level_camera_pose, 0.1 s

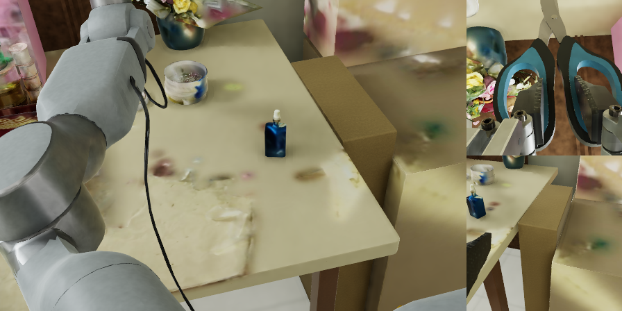R 433 478 602, -45 24 86, 88 -3 47, 100. L -256 505 949, -25 47 85, -96 -1 -28, 24. Camera 696, -3 64 77, 100 5 0
R608620400455524586588497547100 L436626487475547585404499472024

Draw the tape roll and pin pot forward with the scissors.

L436625488475547585404500472000
